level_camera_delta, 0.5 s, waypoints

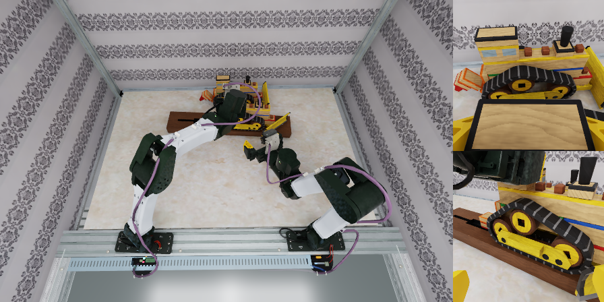R 114 717 461, -45 10 89, 89 -1 45, 93. L 13 667 612, 8 42 90, 100 0 -9, 63. Camera 848, -1 87 49, 100 1 0

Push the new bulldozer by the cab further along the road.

R500500500 L540503486498504494459
